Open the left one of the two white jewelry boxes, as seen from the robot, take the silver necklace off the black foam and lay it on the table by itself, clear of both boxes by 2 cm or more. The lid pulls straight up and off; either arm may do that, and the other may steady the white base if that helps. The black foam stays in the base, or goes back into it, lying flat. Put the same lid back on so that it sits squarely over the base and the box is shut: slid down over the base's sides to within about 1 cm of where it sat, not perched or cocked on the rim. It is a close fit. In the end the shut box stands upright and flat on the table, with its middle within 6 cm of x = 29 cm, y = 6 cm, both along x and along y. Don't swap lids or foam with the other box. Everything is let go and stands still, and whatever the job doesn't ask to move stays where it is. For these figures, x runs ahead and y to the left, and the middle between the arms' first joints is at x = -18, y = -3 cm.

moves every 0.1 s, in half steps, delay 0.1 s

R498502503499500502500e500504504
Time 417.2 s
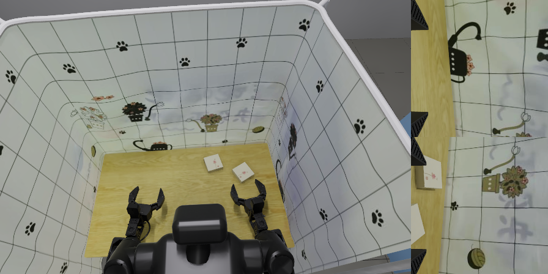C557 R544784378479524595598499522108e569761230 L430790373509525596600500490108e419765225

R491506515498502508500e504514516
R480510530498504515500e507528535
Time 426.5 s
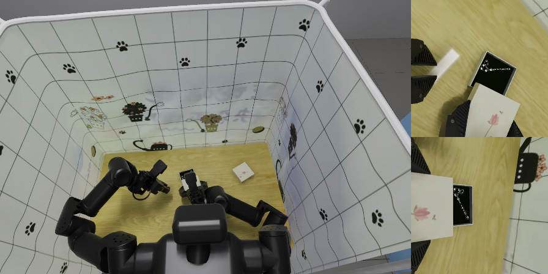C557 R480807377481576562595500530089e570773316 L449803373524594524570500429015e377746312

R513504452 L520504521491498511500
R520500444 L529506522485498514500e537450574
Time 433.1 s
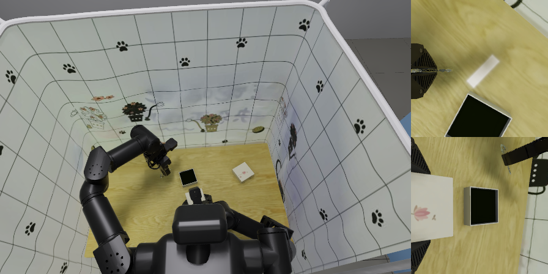C557 R485808361481577561595500531089e574778302 L443810396500600501573500431005e400709344

L471526499
L479524497
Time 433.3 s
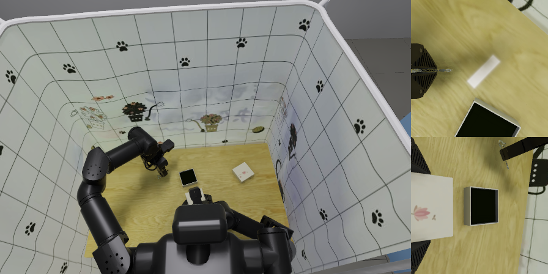C557 R485808361481577561595500531089e574778302 L440812396500600501573500431005e398708343

L483522497
L487518499
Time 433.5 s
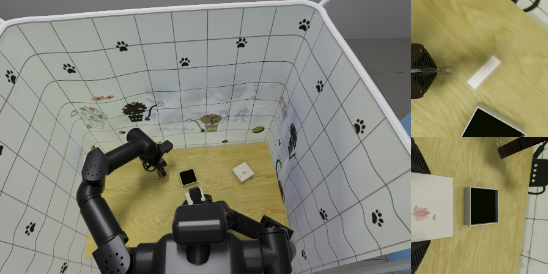C557 R485808361481577561595500531089e574778302 L438814396500600501573500431005e397709342

L489514498
L494514499
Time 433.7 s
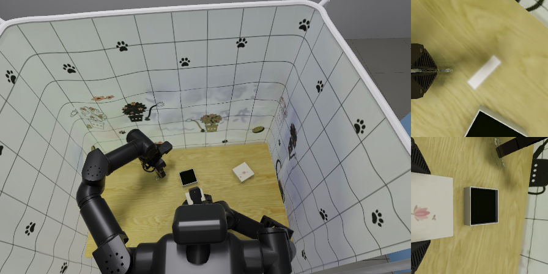C557 R485808361481577561595500531089e574778302 L437816395500600501572500431005e397710342

L497514498
L497516501
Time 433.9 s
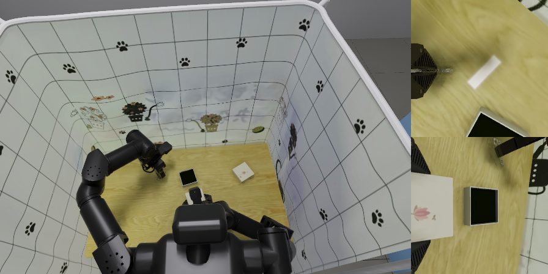C557 R485808361481577561595500531089e574778302 L437817395500600501573500431005e397710342

L496516502
L498510499
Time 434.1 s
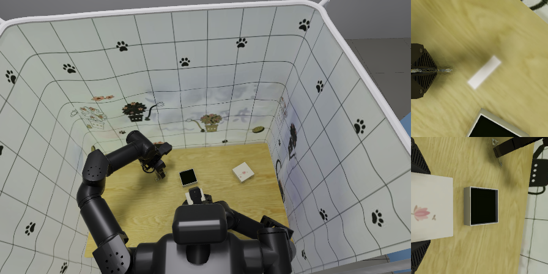C557 R485808361481577561595500531089e574778302 L436818395500600501573500431005e397711342

L498504499
hold
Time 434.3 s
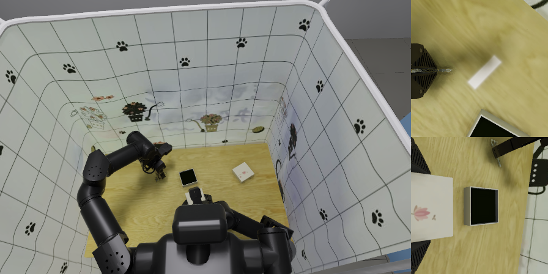C557 R485808361481577561595500531089e574778302 L436819395500600500573500431005e397711342

hold
L500502500500500500516
L500502500500500500516
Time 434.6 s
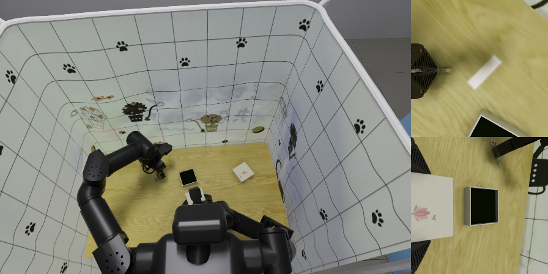C557 R485808361481577561595500531089e574778302 L436819395500600501573500431005e397712342

L500502500500500500513
L499500502500500500505
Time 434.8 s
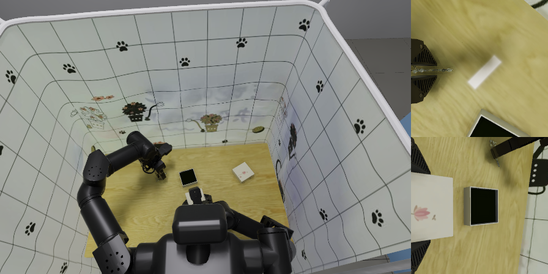C557 R485808361481577561595500531089e574778302 L436819395500600500573500431016e397712342

hold
hold
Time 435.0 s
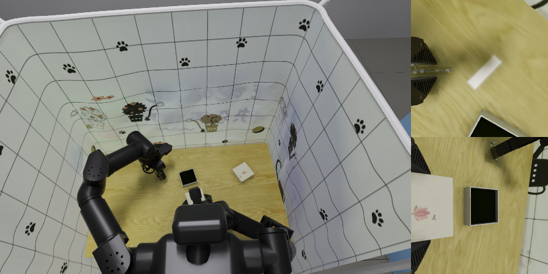C557 R485808361481577561595500531089e574778302 L436819395500600500573500431019e397712342

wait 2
R496500519501498503490 L500482500
R491500534 L498462499
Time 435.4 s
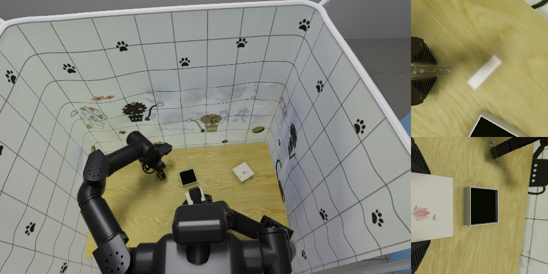C557 R485808361480577561595501531089e574778303 L436819395500600500573500431019e397711342

R491502558504502505490 L494444494504506498511
R482500569505502508490 L489434491506510494511
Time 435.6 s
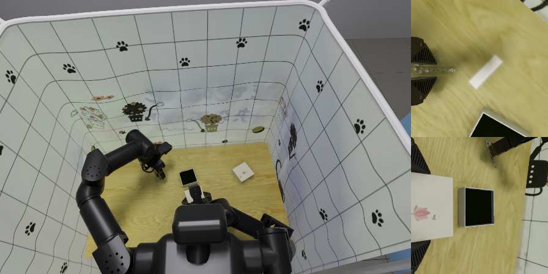C557 R483808365478576561595502532089e574777304 L436815395500600500572500431020e395709341

R490500555 L491448492505510496508
R488498558504502505490e482500515 L489470491506512494523
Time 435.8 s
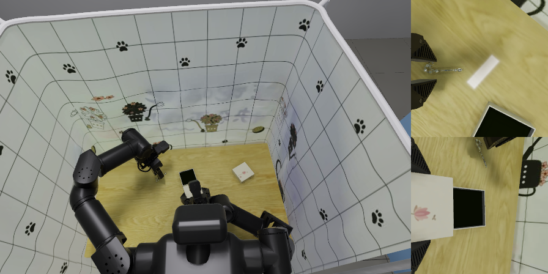C557 R482808371476575562595504531089e573777307 L434809394502600502570500428027e391706338

R483500567503500507490e481498516 L484486484505514491521
R492502556502502504490 L484492484503510495516
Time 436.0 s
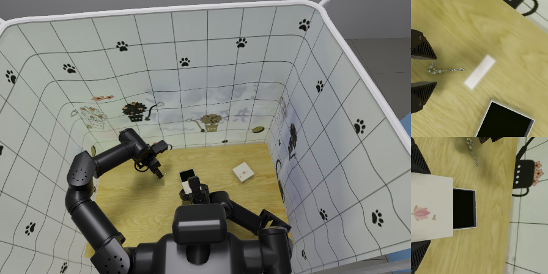C557 R480808377474573563595506532089e571777308 L433806393505600504566500425039e388704336

R492500549503502502490 L494496487502508497521
R490504543502502504490 L497498493504506498517
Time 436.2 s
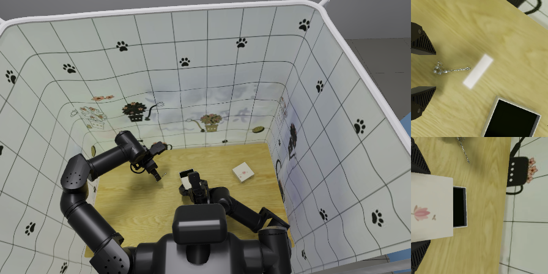C557 R478808382474572564595507532089e570776310 L432806391506600505563500423050e385704333

R493502543502502504490 L492500493504504498512
R496504535502502504490 L496498495501504498505
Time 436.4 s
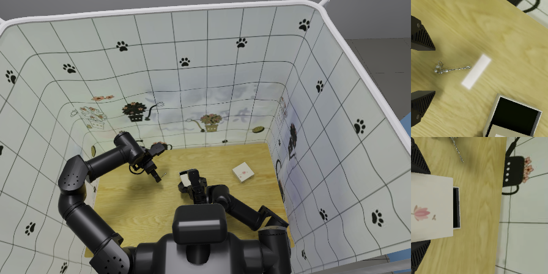C557 R477808386472571564595508532089e569776312 L431806391507600506562500421062e384704332

R495502527 L496498495
R497504521
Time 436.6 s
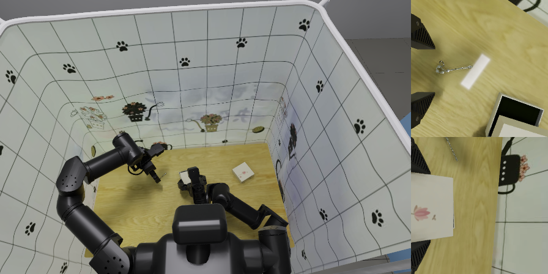C557 R476808389472570565595509531089e568775313 L430806390508600506561500421064e383704331

R497502521
R498502520502502501490
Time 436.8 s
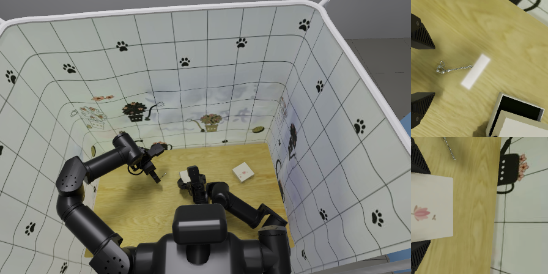C557 R476809391472570565595509531089e567775314 L430806390508600506561500421064e383704331

R499502518
R498504515501500503490e506492513
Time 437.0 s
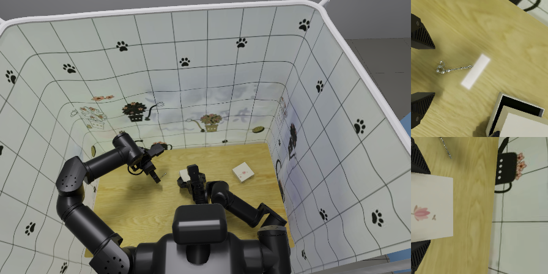C557 R476809393472570566595509531089e567775314 L430806390508600506561500421064e383704331

R498502515e508490514
R504504509
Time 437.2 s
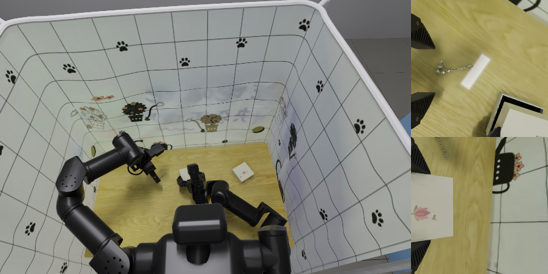C557 R475809394471569566595511531089e567774315 L430805390508600506561500421064e383704331

R501504503
R502504501
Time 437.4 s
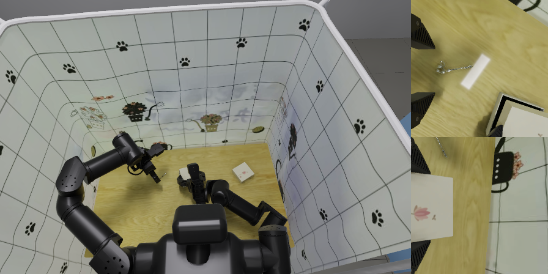C557 R475809395471569566594510531089e567774316 L430805390508600506561500421064e383704331

hold
hold
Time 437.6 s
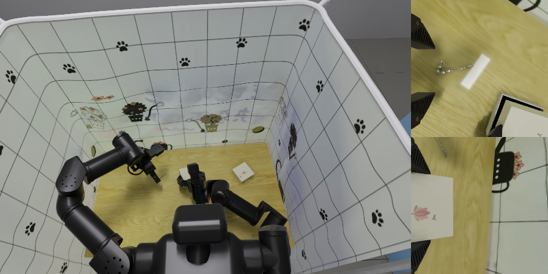C557 R475809395471569566595510531089e567774316 L430805390508600506561500421064e383704331

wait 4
R500506500
R500512500502500501490
R502512501
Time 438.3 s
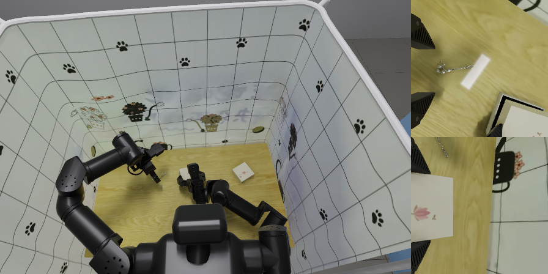C557 R475810395470569566594511531089e568774316 L430805390508600506561500421064e383704331

R498510496501500503490
R493506500
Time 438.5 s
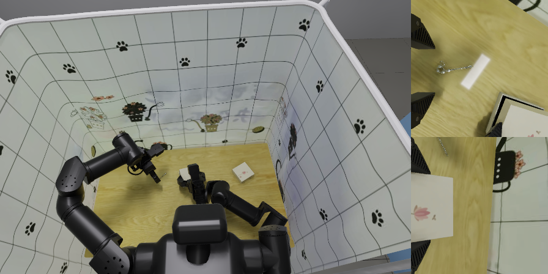C557 R475811395470568567594511531089e568774315 L430805390508600506561500421064e383704331

R490506501
R488502504
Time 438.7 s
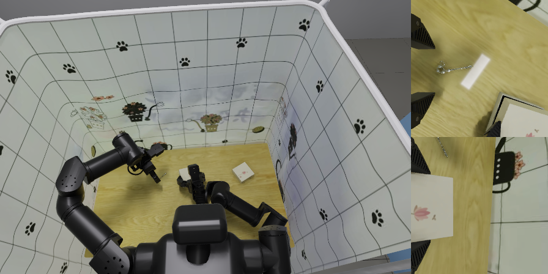C557 R474812395469568567594512531089e568774315 L430805390508600506561500421064e383704331

R488498504
R489498507501500498490
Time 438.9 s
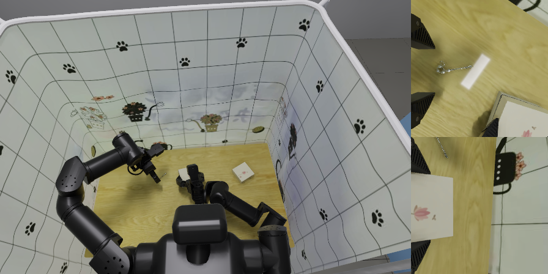C557 R473812396469568566594512531089e567774315 L430805390508600506561500421064e383704331

R488500509498500496490
R491500507e492490521
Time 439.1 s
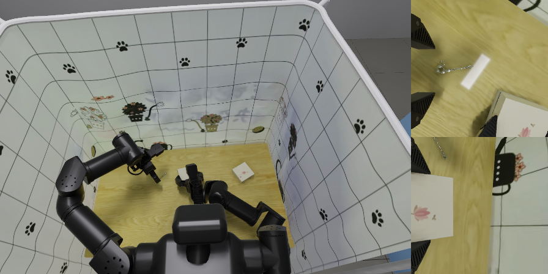C557 R472812396470569566594511531089e565774316 L430805390508600506561500421064e383704331

R491498507499500495490e490488524
R493502508497500489490
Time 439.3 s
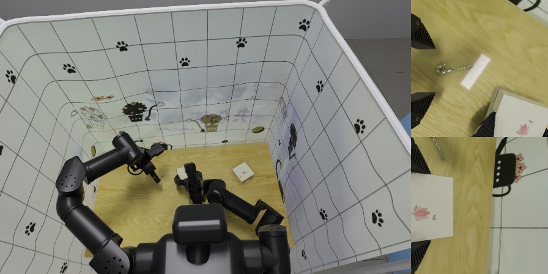C557 R471812397471570565595511531089e564773318 L430805390508600506561500421064e383704331

R489502507496500491490
R489500507495500492490
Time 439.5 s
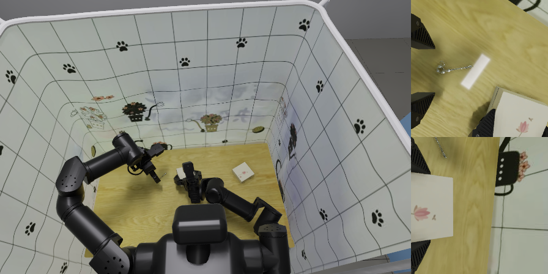C557 R470813398474572565595507531089e562772321 L430805390508600506561500421064e383704331

R491504507495498490490
R490502508496498491490e481480531
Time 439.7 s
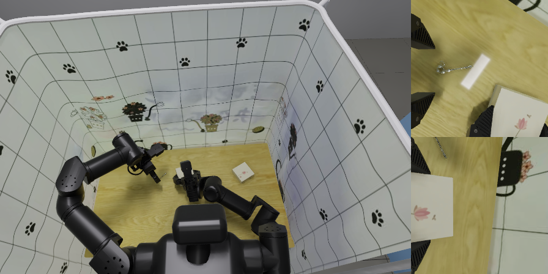C557 R469813398476574563595505531089e559771323 L430805390508600506561500421064e383704331

R494504506496500491490e487480529
R495506504496500491490
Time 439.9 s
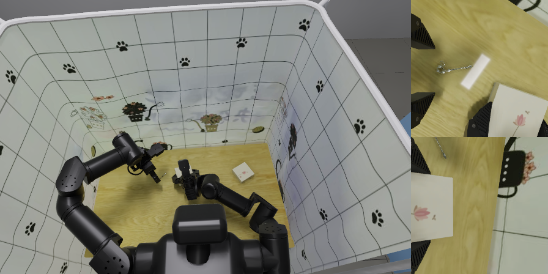C557 R469814399478576562595502531089e558770325 L430805390508600506561500421064e383704331

R495508504
R496510502
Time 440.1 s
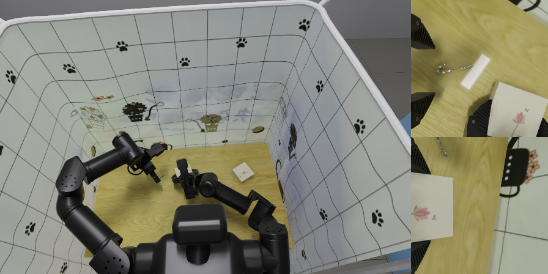C557 R468814399480577561595500531089e556769327 L430805390508600506561500421064e383704331

R497510501
R498510499e503492511
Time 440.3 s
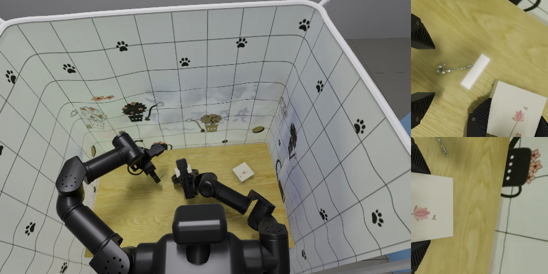C557 R468815399480577560595500531089e556768327 L430805390508600506561500421064e383704331

R498514499e504490512
R502516501502500497490
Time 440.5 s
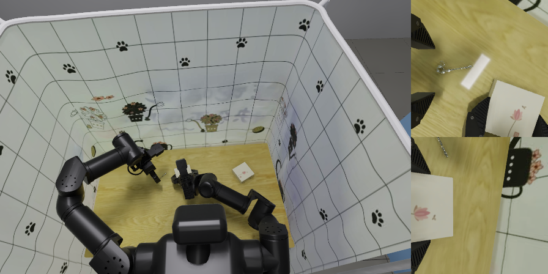C557 R468816399480577561595501531089e556768328 L430805390508600506561500421064e383704331

R503518499
R501518498
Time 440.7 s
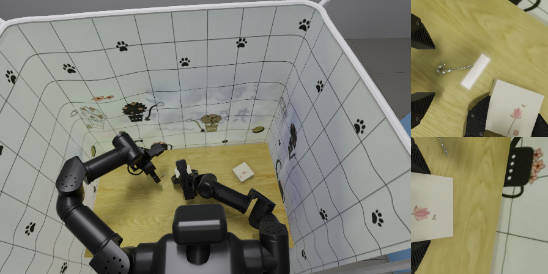C557 R468817400481577561595500531089e557768329 L430805390508600506561500421064e383704331

R499516497
R500514496e503494507
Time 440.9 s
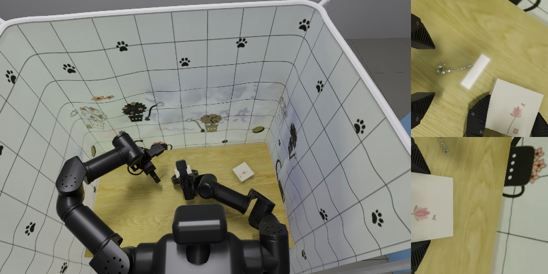C557 R468818400481576562595499531089e557768329 L430805390508600506561500421064e383704331

R501512494e503494507
R503504499
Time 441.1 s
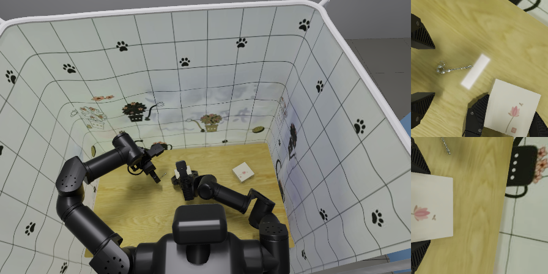C557 R468819400481577561595500531089e557767329 L430805390508600506561500421064e383704331

R503504499
R502504497
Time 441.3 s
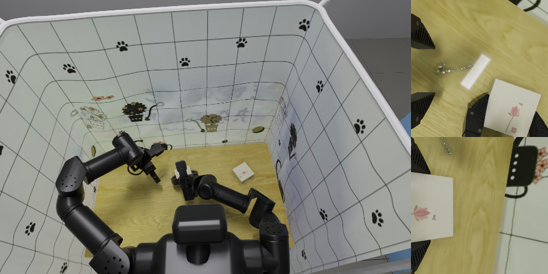C557 R468819400481577561595499531089e557767329 L430805390508600506561500421064e383704331

R502504497
R501504498
R501504498
R501504498
R501504498
R501502498498500499519
R501502498498500499519
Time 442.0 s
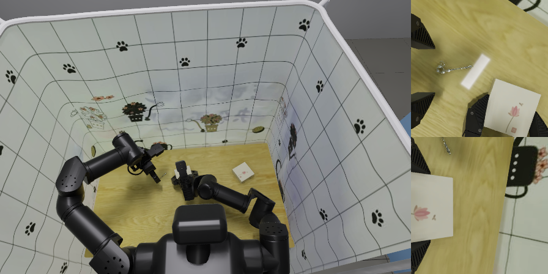C557 R468820399481577561595499531090e557767329 L430805390508600506561500421064e383704331

R500500500500500500516
R497496501500500500507
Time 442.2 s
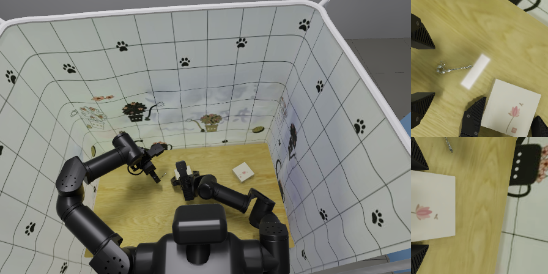C557 R468820399482577561595499531103e557767329 L430805390508600506561500421064e383704331

R497496501
R499496502
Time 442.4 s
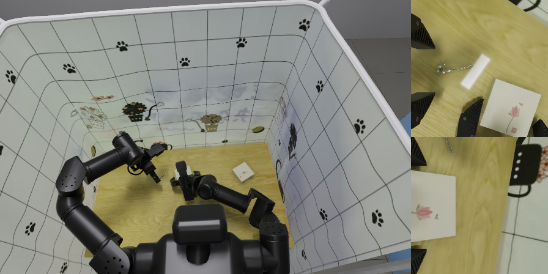C557 R468820399482577561595499531108e557767329 L430805390508600506561500421064e383704331

hold
hold
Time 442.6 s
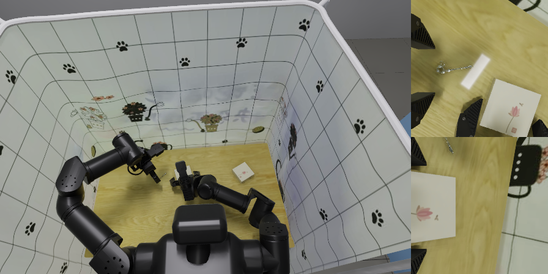C557 R468820399481577561595499531108e557767329 L430805390508600506561500421064e383704331

R504480486
R509464473
R513438452
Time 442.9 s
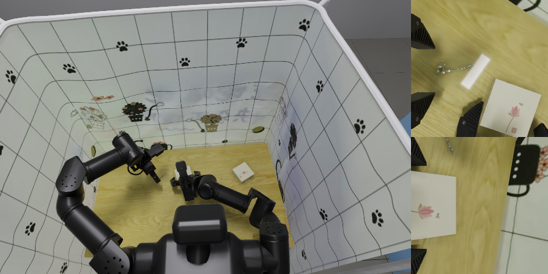C557 R469818397482577561595498530108e558767329 L430805390508600506561500421064e383704331

R519420437
R512430444
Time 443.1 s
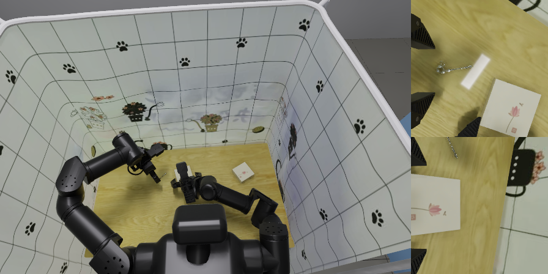C557 R471811392483578561595498530107e560767328 L430805390508600506561500421064e383704331

R509448459
R506476478e515492507
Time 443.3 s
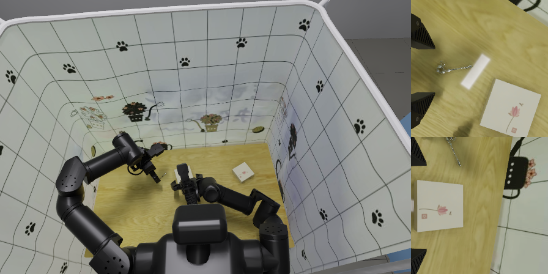C557 R472804387482577561595498530107e562768328 L430805390508600506561500421064e383704331

R499492495e511492509
hold
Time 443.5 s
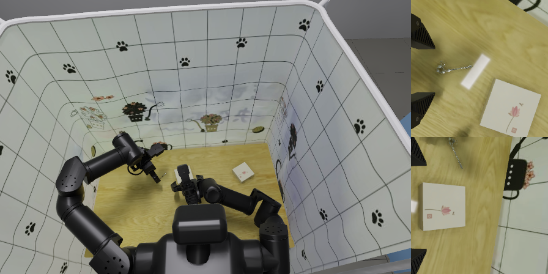C557 R473802385482577561595499530107e563767328 L430805390508600506561500421064e383704331

hold
hold
